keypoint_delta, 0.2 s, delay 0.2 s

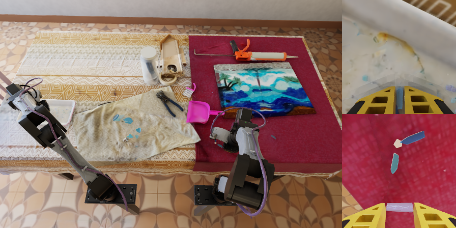R 277 896 360, 1 99 17, 37 -16 91, 24. L -648 940 553, -15 93 33, 91 0 42, 4. Camera 955, 1 87 50, 100 -1 0

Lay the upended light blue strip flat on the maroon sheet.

R558509474403465558419474539 L500500500496500498504500502
